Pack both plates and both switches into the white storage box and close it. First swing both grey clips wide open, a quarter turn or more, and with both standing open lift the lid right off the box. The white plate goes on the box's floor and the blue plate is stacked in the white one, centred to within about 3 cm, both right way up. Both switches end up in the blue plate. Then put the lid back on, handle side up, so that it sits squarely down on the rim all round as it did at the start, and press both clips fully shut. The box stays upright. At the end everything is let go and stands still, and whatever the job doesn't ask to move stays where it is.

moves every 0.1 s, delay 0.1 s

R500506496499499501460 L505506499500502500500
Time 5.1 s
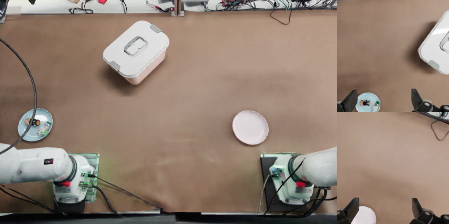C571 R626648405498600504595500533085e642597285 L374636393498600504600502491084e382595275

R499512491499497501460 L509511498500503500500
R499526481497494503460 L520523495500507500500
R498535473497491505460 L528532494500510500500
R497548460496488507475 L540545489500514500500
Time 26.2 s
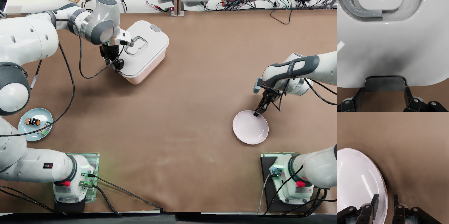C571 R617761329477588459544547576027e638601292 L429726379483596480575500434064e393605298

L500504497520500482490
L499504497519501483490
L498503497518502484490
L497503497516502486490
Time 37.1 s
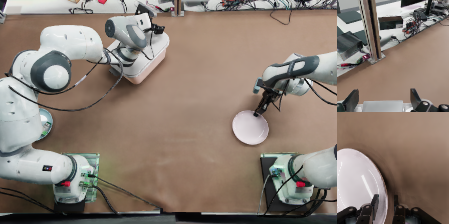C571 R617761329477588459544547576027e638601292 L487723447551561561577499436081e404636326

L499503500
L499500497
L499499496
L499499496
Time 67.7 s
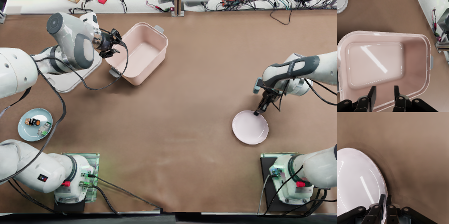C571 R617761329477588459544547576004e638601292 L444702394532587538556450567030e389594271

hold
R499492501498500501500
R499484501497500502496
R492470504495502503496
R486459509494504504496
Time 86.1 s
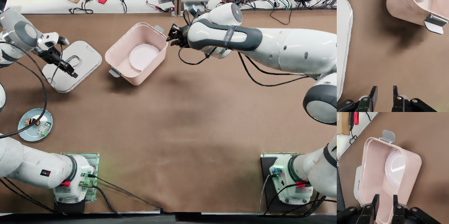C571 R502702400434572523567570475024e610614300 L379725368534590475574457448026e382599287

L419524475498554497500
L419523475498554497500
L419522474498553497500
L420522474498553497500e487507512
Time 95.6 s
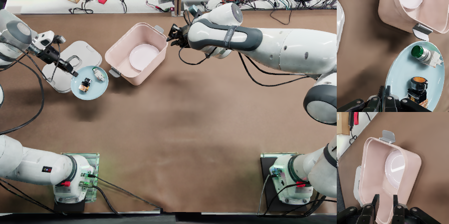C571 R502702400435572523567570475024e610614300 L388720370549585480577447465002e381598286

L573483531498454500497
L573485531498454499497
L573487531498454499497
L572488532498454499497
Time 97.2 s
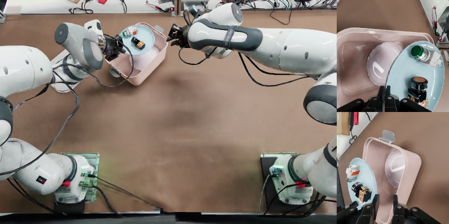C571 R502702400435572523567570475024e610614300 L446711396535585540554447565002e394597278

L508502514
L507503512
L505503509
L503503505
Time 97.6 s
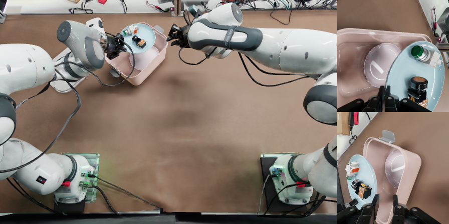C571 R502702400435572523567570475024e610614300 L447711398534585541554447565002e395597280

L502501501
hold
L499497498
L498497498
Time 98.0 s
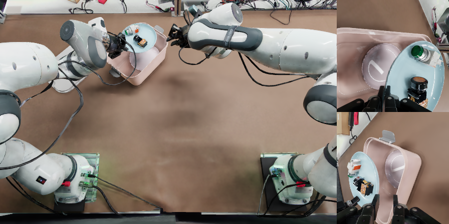C571 R502702400435572523567570475024e610614300 L448712400534585541554447566002e396598281

L498497498
L499497497
L500497497
L500497497
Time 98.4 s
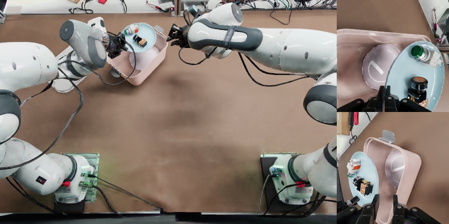C571 R502702400435572523567570475024e610614300 L448712400533585541554447566002e396598281

L500497497
L499497497
L499498497
L499498497
L499499497
L499500496
L499501496
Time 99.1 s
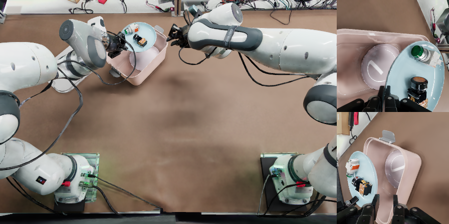C571 R502702400435572523567570475024e610614300 L448711400534585541554447565002e396598281

L499502497
L499501498
hold
hold
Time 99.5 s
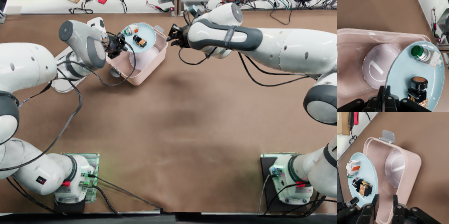C571 R502702400435572523567570475024e610614300 L448712399534585541554447566002e396598281

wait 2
L501507501
L501515501499500501497
L502530503498500502497
L504544506497500502497
L506558510497500503497
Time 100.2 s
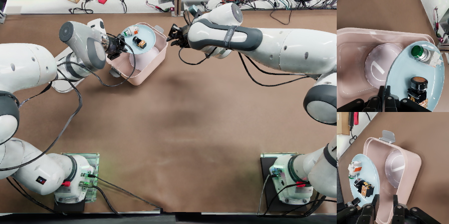C571 R502702400435572523567570475024e610614300 L447714398533586540554448566002e397598282

L508568514497501504497
L509569519498501504497
L509567522498500504497
L508561522498499503497
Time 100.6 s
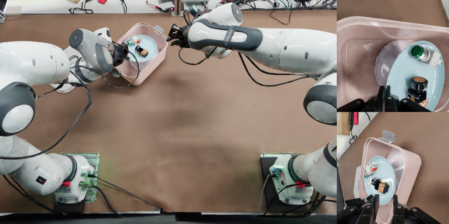C571 R502702400435572523567570475024e610614300 L448730397530589534557454568002e402602289

L506556521499499503497
L505547519499499502497
L504541517
L503535514500500501497
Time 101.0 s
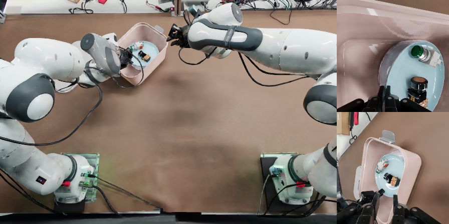C571 R502702400435572523567570475024e610614300 L449742399527591531558459570002e407608298

L501533511
L501525511
L501520510
L501515510
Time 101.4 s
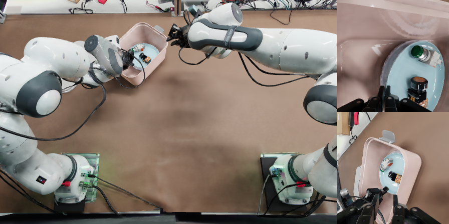C571 R502702400435572523567570475024e610614300 L449748400526592530559460570002e409612302

L502513509
L502513509
L502513509
L501512508
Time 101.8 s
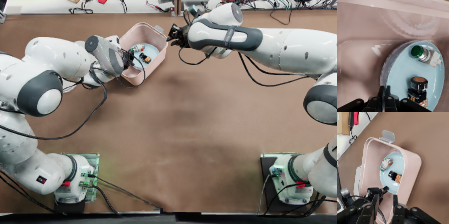C571 R502702400435572523567570475024e610614300 L449749401526591531559460570002e409612303

L501510507
L500506505
L501501502
L501498500
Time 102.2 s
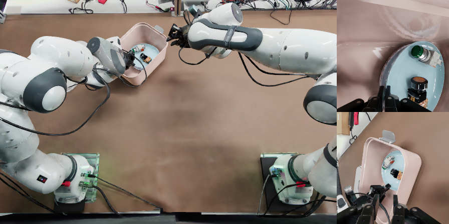C571 R502702400435572523567570475024e610614300 L450752403526591531558459570002e410615306

L500496498
L500496498
L500497497
L500497497
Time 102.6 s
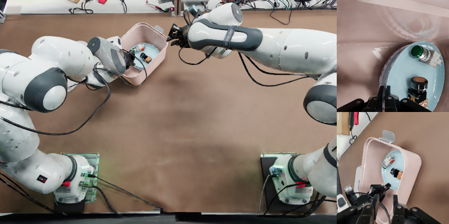C571 R502702400435572523567570475024e610614300 L450752403526591532558459570002e410615306

L500498499
L500499500
L500499500499500500516
L500499500499500500516
L500499500499500500516
hold
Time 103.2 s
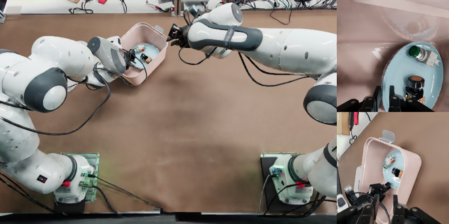C571 R502702400435572523567570475024e610614300 L450752404526591532558458570018e410615306

L499493497
L498486496
L499469495
L500454494
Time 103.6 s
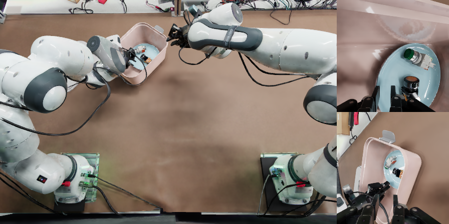C571 R502702400435572523567570475024e610614300 L450750405526591533558458570018e410614305

L499440491
L497432487
L493436484497500501525
L491442482497501502525
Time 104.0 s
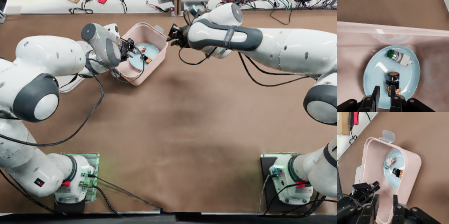C571 R502702400435572523567570475024e610614300 L451732408527590534558457569019e408608297

L484459482497503504523
L478474484498506505510
L465487486499511509500
L454494489501517511500
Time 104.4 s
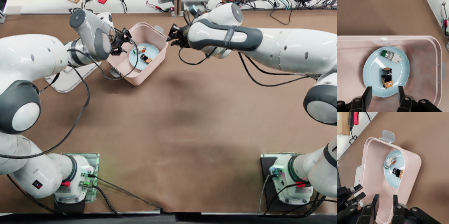C571 R502702400435572523567570475024e610614300 L448717406527590533562457566044e402602288

L437497491504526515500
L423497492506532517500
L412502492508536519500
L407506492509539519500
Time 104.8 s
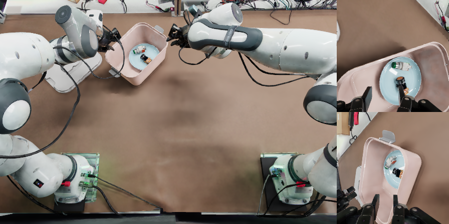C571 R502702400435572523567570475024e610614300 L431716408523592533581463546044e397600287

L415514491510537517500
L439515490507528512500
L449519492508525508500
L465516494507519506500
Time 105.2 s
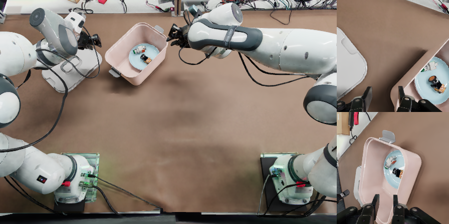C571 R502702400435572523567570475024e610614300 L406719408520592534596474512044e391599286

L462519497509520505500
L464520498509517505500
L457526500510519505500
L460527501508517505500
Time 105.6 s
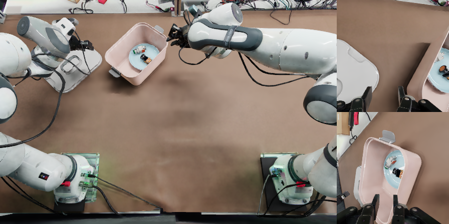C571 R502702400435572523567570475024e610614300 L395722407525589538597477489044e389599287

L454531502509519506500
L462528504507516505500
L456531506509520504500
L466526508507517502500
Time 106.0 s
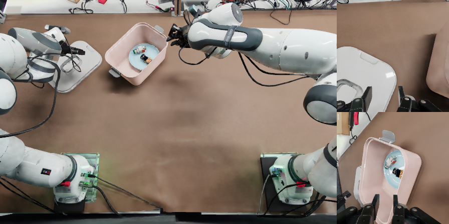C571 R502702400435572523567570475024e610614300 L382728406528586543594485470044e386601291

L455531509510522503500
L444536510512526503500
L444545510512526503500
L447552510511523503500
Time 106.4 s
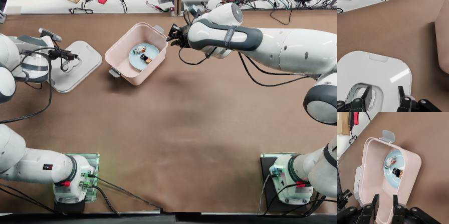C571 R502702400435572523567570475024e610614300 L368735407535582546585493447044e381604298

L464556509507516502500e472535544
L480557509504510501500e478535541
L495547508501505500500
L502537507
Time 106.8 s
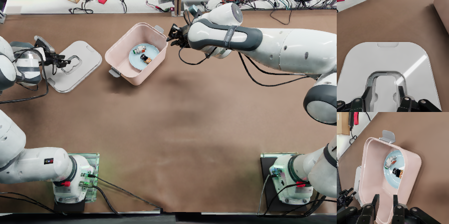C571 R502702400435572523567570475024e610614300 L355748407540579546575500434044e373612308

L503524506
L502514504
L499509502
L499508501
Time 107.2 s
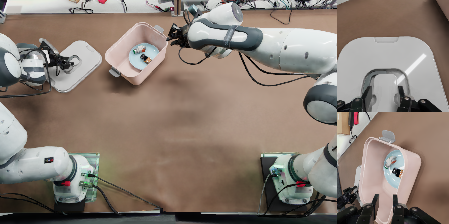C571 R502702400435572523567570475024e610614300 L356754409541579546574500433044e372616312

L499508500
L499508499
L499508499
L499507500
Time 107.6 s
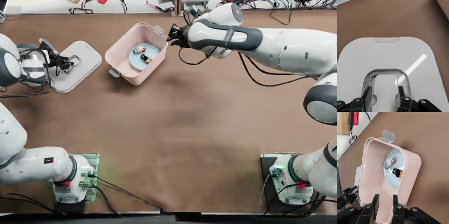C571 R502702400435572523567570475024e610614300 L356754409541579546574500433044e372616313

L500505501
L500502501
hold
L501498500
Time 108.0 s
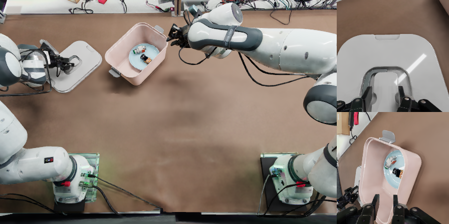C571 R502702400435572523567570475024e610614300 L356756409541579545574500433044e372617314

L501498500
L501498499
L501498499
L500498499
L500498499
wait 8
L500502500
L499506502
L499510502
L498513502
L499513501
L499513501
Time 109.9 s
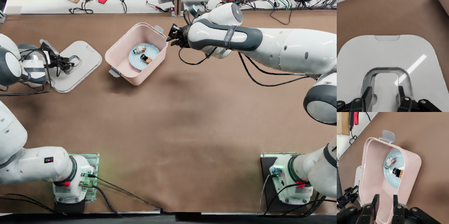C571 R502702400434572523567570475024e610614300 L356756409542579546574500433044e371617314

L499512502
L499511502
L499510503
L499509503
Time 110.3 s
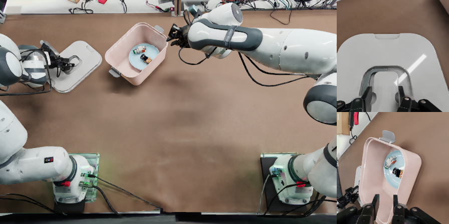C571 R502702400434572523567570475024e610614300 L356757409542579545574500433044e371618314

L499507504
L499504503
L499501502
hold
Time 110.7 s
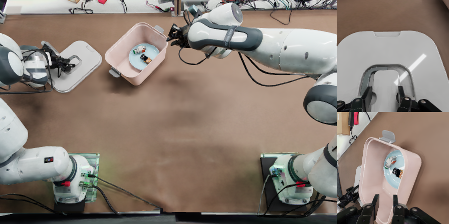C571 R502702400434572523567570475024e610614300 L356759409542579545574500433044e371619316

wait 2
L500500500500500500495
L500500500500500500495
L500499500500500500490
L500499499500500500495
